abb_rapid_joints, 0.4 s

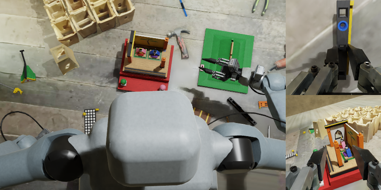R joints -75 32 9 76 52 25 -63, 353 -249 286, 38 90 -21, 90 -41 -14, 41. L joints 112 -17 -4 -94 -32 18 5, 28 455 45, 1 -5 -100, -70 -71 3, 15. Camera 13 18 1544, 17 -1 -99, -3 -100 0
T_ROB_R: MoveAbsJ [-74.8,32.3,9.1,76.5,52.4,25.4,-63.4], vmax, fine, tool0;
T_ROB_R: g_MoveTo 40.9;
T_ROB_L: MoveAbsJ [111.7,-16.7,-4.4,-94.3,-31.5,17.8,4.7], vmax, fine, tool0;
T_ROB_L: g_MoveTo 15.1;

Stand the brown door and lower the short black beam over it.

T_ROB_R: MoveAbsJ [-72.5,35.7,2.0,81.3,46.6,16.9,-63.0], vmax, fine, tool0;
T_ROB_R: g_MoveTo 35.6;
T_ROB_L: MoveAbsJ [120.0,-4.1,-10.3,-103.3,-47.0,8.0,8.0], vmax, fine, tool0;
T_ROB_L: g_MoveTo 0.0;
